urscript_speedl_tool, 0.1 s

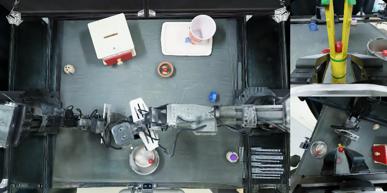R -63 643 -56, -57 79 -22, -36 0 93, 17. L -72 774 -54, 98 16 -9, -9 0 -100, 29. Camera 849, -1 100 8, 100 1 0

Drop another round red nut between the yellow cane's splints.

speedl(in_tool([-0.003, 0.000, -0.002, 0.00, 0.00, 0.00]), a=5) # right
rq_move(255) # right
speedl(in_tool([0.000, 0.000, 0.000, 0.00, 0.00, 0.00]), a=5) # left
rq_move(255) # left
